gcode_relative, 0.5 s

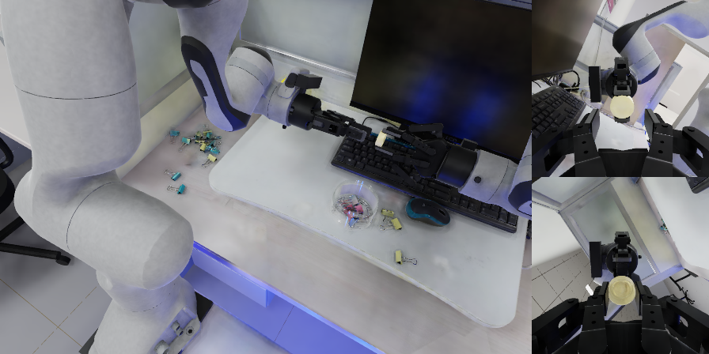R 450 20 250, 3 100 0, -49 2 -87, 29. L 451 78 248, -4 -100 0, -87 3 50, 50. Camera -112 -7 735, 56 31 -76, 48 -87 0

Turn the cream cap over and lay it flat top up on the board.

T1 G91 G1 X-0.2 Y0.3 Z0.0 A0.0 B0.2 C0.0 S0.0
T2 G91 G1 X-0.5 Y-13.5 Z-0.1 A0.0 B0.0 C0.0 S50.0
